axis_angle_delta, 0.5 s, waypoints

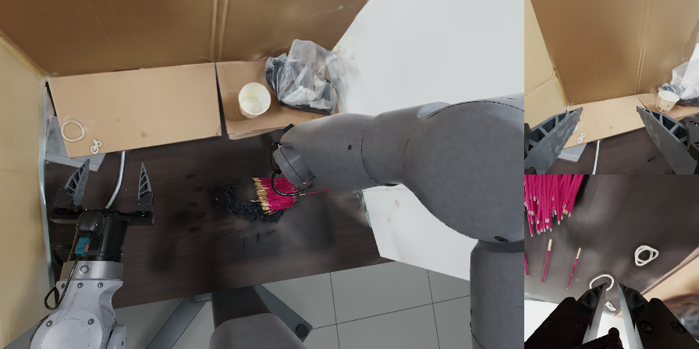R 395 -212 19, 22 -36 -90, 86 52 1, 16. L 351 202 196, 95 -13 -29, -14 -99 -1, 83. Camera 271 68 713, 9 -22 -97, -10 -97 21

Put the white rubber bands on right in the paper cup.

right position: 0.1 -0.2 -0.6; rotation: 0.08 -1.00 -0.01 0.1; gripper: 0.0
